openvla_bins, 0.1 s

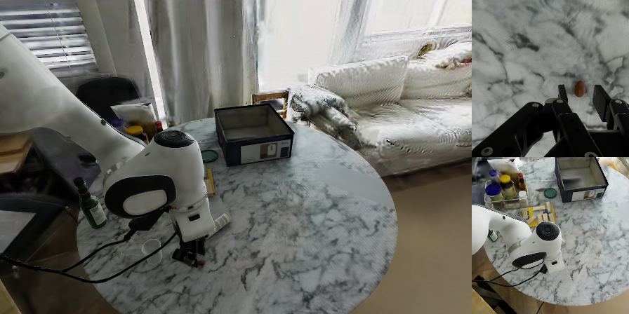R -97 250 641, 2 82 57, 36 -54 76, 34. Camera 602, -2 -82 -57

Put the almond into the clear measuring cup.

128 130 129 128 128 128 97
